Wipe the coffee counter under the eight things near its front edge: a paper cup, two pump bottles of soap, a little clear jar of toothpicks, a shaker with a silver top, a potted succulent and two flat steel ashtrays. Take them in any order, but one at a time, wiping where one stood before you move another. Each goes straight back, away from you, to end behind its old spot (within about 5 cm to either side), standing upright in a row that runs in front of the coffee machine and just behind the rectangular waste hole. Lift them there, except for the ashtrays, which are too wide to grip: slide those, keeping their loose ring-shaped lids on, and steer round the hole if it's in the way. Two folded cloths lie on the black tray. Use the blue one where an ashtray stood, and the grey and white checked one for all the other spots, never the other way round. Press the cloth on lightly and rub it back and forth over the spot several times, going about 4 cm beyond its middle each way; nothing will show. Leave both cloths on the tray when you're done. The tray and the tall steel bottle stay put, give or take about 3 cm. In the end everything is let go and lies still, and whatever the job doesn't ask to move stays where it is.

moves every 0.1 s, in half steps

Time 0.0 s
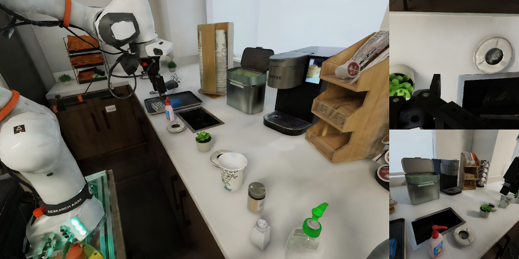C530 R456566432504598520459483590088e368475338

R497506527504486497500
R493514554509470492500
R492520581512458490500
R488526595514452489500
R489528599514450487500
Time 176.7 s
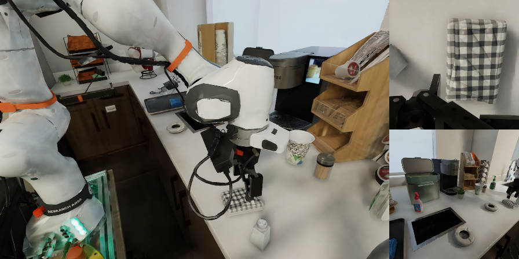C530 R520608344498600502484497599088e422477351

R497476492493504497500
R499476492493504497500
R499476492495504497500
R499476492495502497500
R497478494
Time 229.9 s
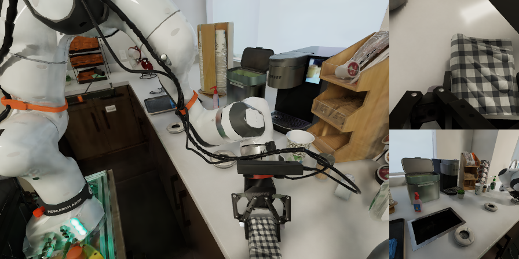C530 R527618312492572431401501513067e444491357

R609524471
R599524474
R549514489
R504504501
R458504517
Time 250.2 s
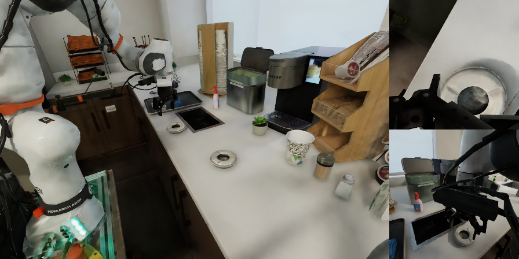C530 R451602472489599508560500580088e406477378

R503498506
R501498504
hold
hold
hold
hold
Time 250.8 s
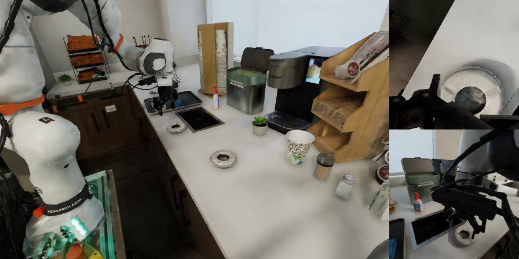C530 R452602473489599508560500580088e407477378

R498506500500498502472
R498512500500498502472
R498518500500498502474
R498520500500498502484
R496522503502498502493
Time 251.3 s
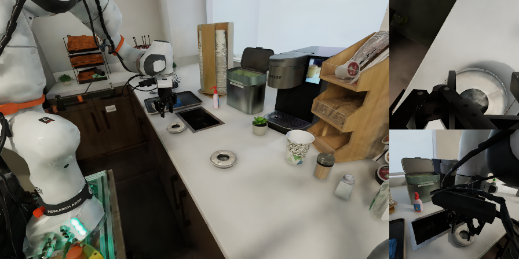C530 R451604472489599507560501580060e407478379

R498518502
R496518503
R496518501
R496518501
R494520499
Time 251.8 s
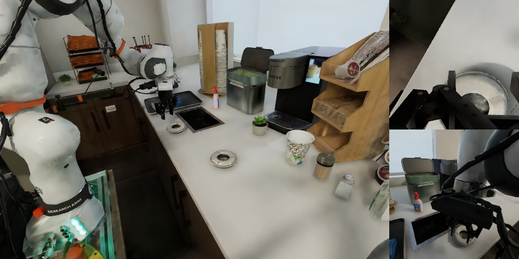C530 R451607473489599507560501580060e408479381

R494522499
R494518499
R491520497
R491518497
R491520497502498502500
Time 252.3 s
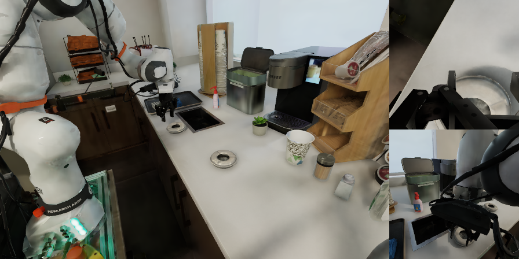C530 R451611473490599506559501580060e409480383

R491522495
R491522495
R491520495
R491518495
R491518495
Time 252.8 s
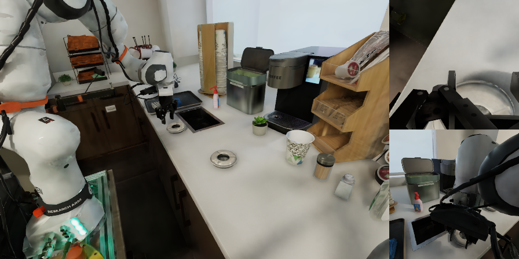C530 R451614474490599506559501581060e410481385

R489520496
R489520496
R489522496
R489520496
R489520496
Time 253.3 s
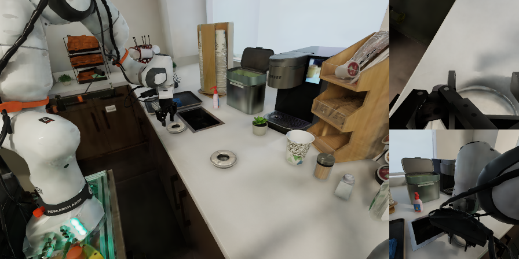C530 R450618474490599506559501581060e410482387

R489518496505500503500
R489520496505500503500
R489516496505500503500
R491514494505500503500
R491512494505500503500
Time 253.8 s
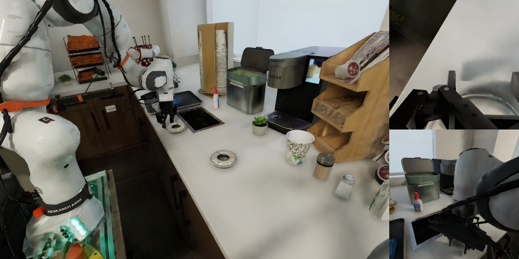C530 R450621474490599506558501581060e411483389

R493512493505502503500
R493512493
R493512493
R493514493
R493514493
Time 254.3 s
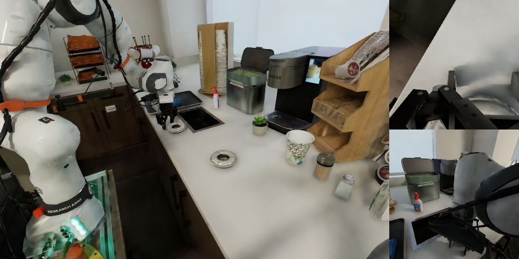C530 R450623474490599506559501581060e411484390

R493514493
R500500500500500500500
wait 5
R507498493
R512496486500500502500
R515496479
R514494475503500504500
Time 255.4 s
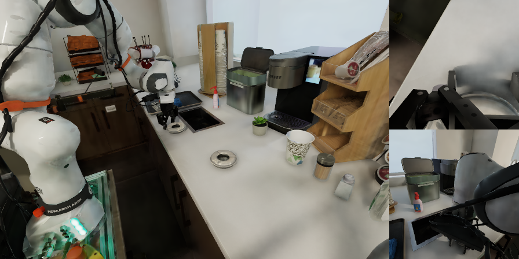C530 R451623474491599506559500581060e412484390

R513492471
R506492475
R503492471
R500492465
R499492462
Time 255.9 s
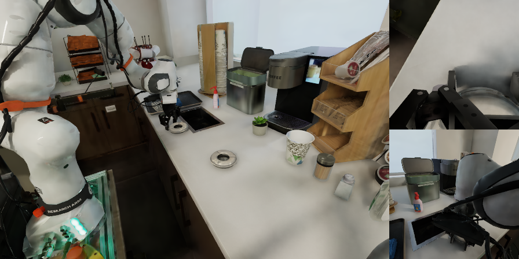C530 R454623472491599506559500581060e412484389

R500492455
R500492453
R502492451
R500492451
R500492451
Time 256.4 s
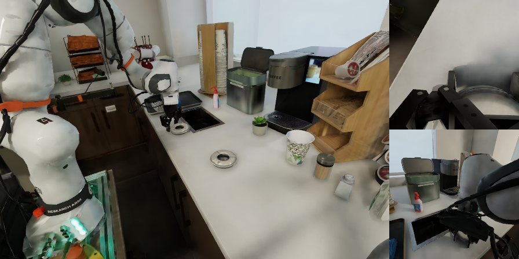C530 R456623468490599506558501581060e413483388

R500492451
R498492454
R498492454
R498492454
R500492453
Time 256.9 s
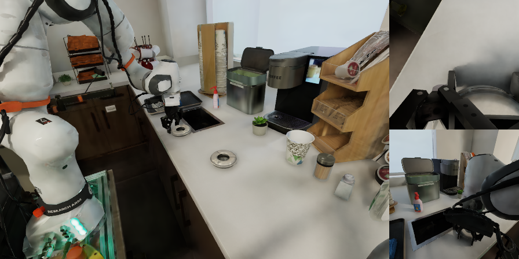C530 R458623463490599506558501581060e413482385

R500492453
R500492453
R500492453
R500492455
R500492455
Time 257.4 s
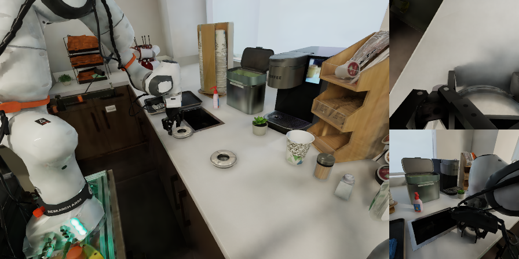C530 R459623458490599505558502581060e413481383

R500492455
R498492456
R498492456505496503500
R496492456505492503500
R496492456505488503500
